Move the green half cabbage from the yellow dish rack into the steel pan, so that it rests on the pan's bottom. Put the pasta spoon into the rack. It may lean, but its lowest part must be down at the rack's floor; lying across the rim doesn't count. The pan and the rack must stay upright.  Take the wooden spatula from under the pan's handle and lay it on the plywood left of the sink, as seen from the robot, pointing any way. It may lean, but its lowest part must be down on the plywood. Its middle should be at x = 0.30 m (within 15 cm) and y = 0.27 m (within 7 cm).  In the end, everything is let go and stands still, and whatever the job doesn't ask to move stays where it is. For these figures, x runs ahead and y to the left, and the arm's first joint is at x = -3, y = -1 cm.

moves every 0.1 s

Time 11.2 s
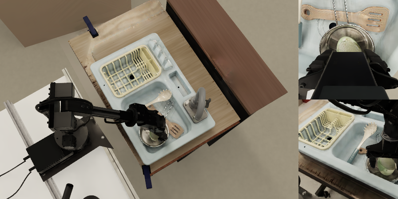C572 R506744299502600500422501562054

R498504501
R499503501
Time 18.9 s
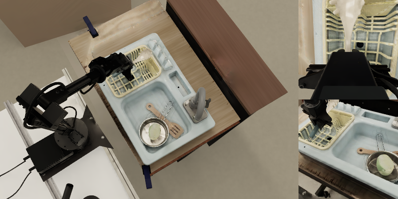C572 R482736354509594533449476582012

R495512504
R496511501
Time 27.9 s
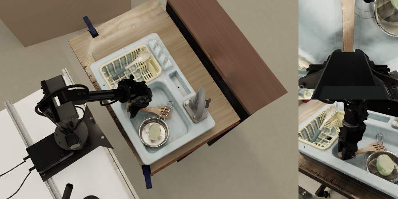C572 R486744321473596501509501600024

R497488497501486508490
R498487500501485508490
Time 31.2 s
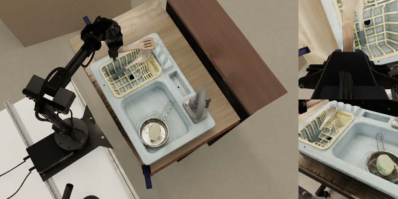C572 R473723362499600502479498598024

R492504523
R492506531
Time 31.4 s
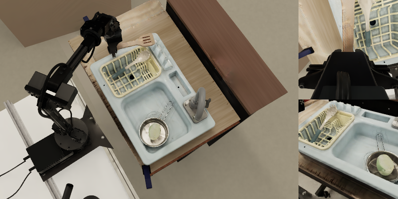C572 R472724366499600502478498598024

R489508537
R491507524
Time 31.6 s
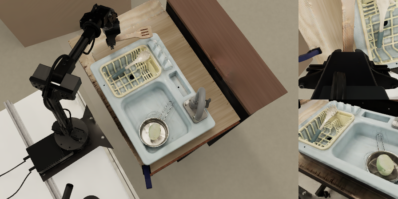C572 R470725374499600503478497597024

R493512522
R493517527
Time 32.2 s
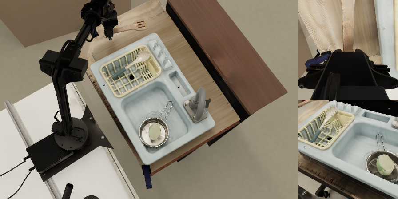C572 R467735387499600501478499597024

R494533521
R494524513
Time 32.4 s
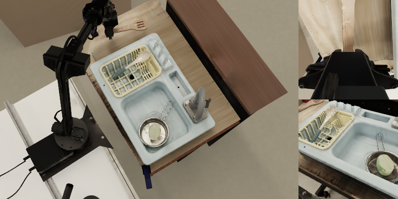C572 R466741390498600500477500597024

R495523510
R496525510
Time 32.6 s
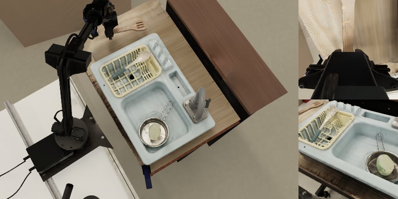C572 R466745392499600500478499597024

R496526509
R496523508
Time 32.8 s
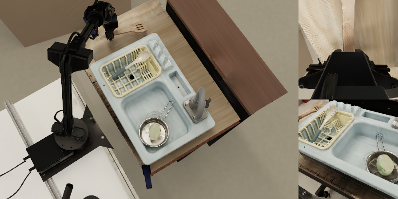C572 R465750393499600500477500597024

R496518507
R497514505
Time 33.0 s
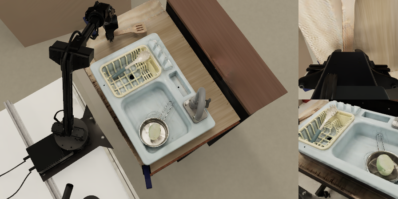C572 R465753394499600500477500597024

R497512503
R498510503
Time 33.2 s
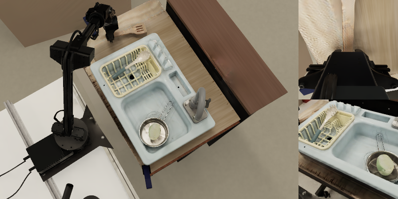C572 R465754394499600500477500597024

R498509503
R497509502
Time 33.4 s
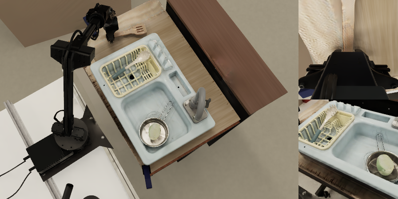C572 R465756394499600500477499597024

R498510501
R498508502
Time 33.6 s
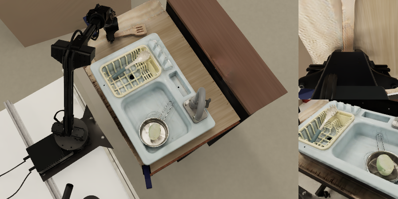C572 R465758395499600500477499597024

R498506501500499500516
R498504500500499500516
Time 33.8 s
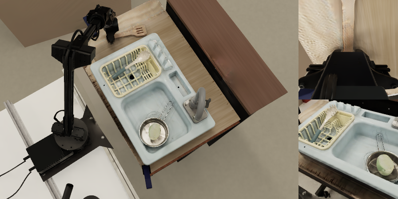C572 R465758394499600500477500597030

R498502501501500500513
R497501502
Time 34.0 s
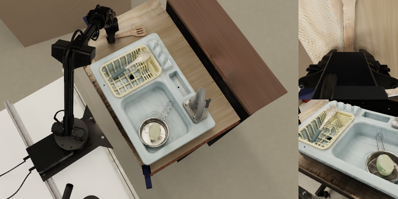C572 R465758395499600501477499597038

R498502502
R498501502
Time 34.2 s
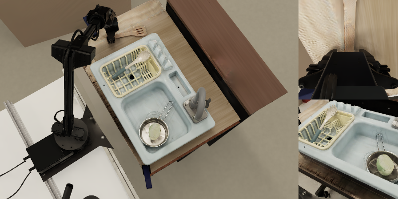C572 R465758395499600501477499597038

R498501500
R498501500
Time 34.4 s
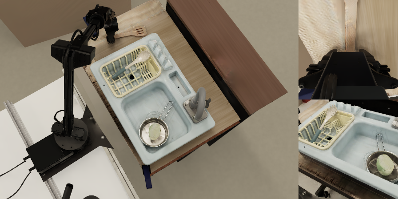C572 R465758395499600501477498597038

hold
hold
R500484502
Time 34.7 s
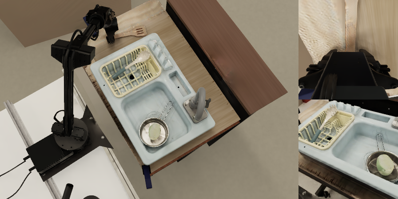C572 R465758395499600501477498597038

R501468503
R501455502500500500511
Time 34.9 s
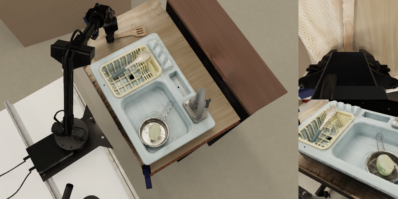C572 R464754394498600498477501597040

R501447503502500499511
R501448503503500499513
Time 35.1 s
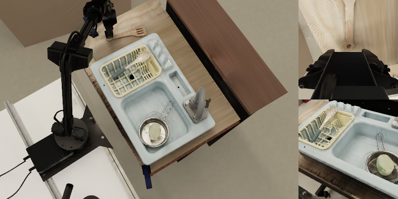C572 R465747395498600499477501597047

R501451501502499500509
R501469500501500500505
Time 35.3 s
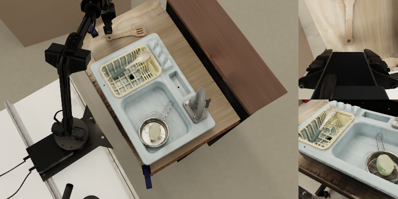C572 R465737395498600500477500597055

R501487501
R501496499
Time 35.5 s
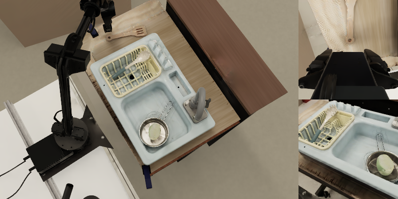C572 R465735395498600501477499597055

R500497499
R501496500
R501496499
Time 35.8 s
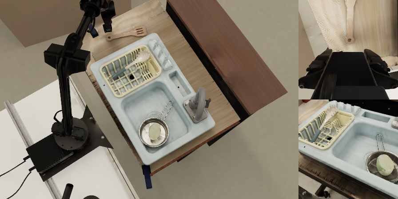C572 R465735395498600500477499597055

R500498500
hold
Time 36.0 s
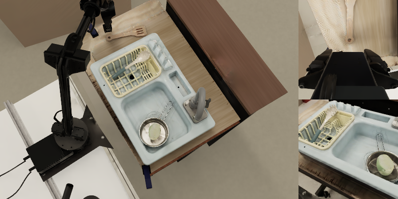C572 R465735395498600500477499597055

R500498500
hold
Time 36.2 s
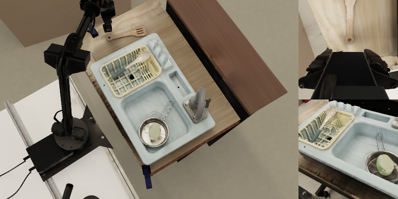C572 R465735395498600500477500597055

hold
hold
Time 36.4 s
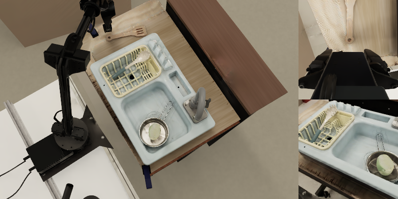C572 R465735395498600500477499597055

hold
hold
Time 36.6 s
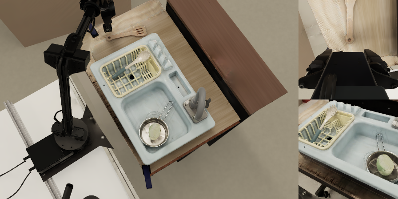C572 R465735395498600500477499597055

hold
hold
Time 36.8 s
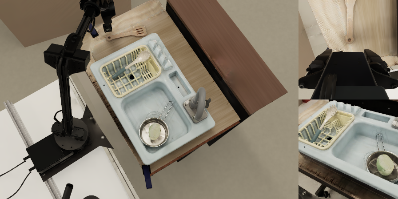C572 R465735395498600500477499597055

hold
hold
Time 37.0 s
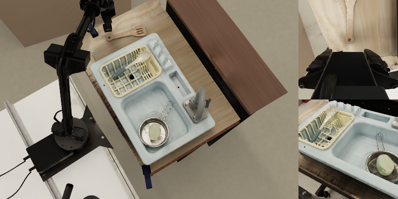C572 R465735395498600500477499597055

done
